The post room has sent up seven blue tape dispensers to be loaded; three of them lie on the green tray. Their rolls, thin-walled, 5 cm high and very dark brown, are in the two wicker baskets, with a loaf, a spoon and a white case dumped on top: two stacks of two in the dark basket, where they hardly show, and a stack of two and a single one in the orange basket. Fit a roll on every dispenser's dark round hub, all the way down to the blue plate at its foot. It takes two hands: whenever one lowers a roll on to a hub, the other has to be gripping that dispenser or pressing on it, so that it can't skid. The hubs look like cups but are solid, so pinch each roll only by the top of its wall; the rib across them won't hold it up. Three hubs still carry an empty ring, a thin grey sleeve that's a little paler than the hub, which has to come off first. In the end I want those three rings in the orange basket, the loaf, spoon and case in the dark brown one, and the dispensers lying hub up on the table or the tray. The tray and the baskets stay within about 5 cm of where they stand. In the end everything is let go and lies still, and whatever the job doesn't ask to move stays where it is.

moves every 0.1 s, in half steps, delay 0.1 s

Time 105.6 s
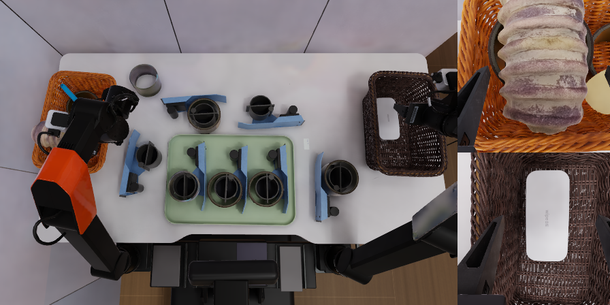C579 R616677319495583556600506501072 L395680300421561509512502599093

L496498498
hold
hold
hold
hold
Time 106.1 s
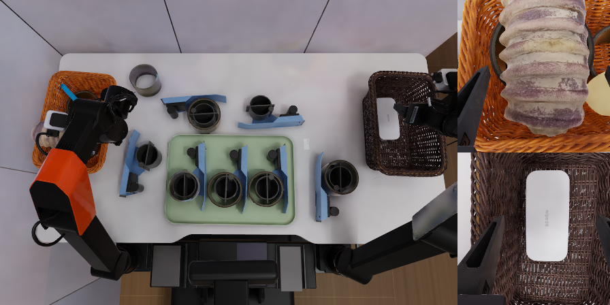C579 R616677319495583556600506501072 L395680300421561509512501599093

hold
L500500500500498500460
L500500500500498500460
L500500500500500500460
L502500501500500500460
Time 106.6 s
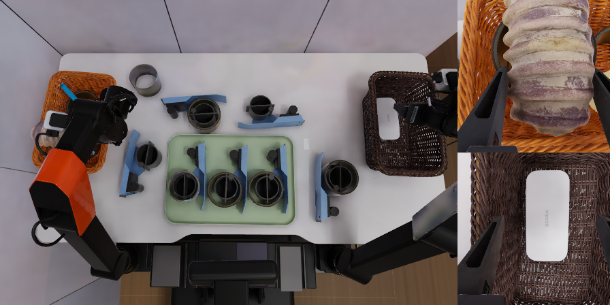C579 R616677319495583556600506501072 L394680299421561508511501599061

L500500500500500500460
L500502500500500500460
L500500500500500500460
R486498496500494500500 L502482501
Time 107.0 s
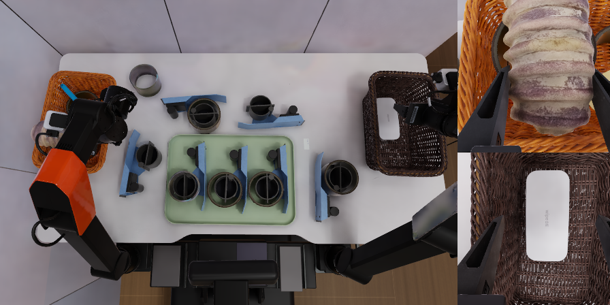C579 R616677319495583556600506501072 L394680299421561508511501599059

R476498491500488500500 L503466499
R455496479498478499500 L518466499500514500490
R437494471499470497500 L534478498500526500490
R427490468499466497500 L550488492503536499490
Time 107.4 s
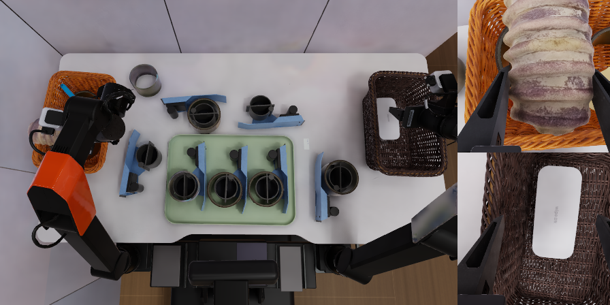C579 R611677316490583554599505512072 L396676299422562511516503599059

R426490465500466496500 L556488489504540500490
R426492465500466496506 L557490487505540498490
R426492465499464497506 L555490486507540499490
R427490466499464497505 L555492486505540498490
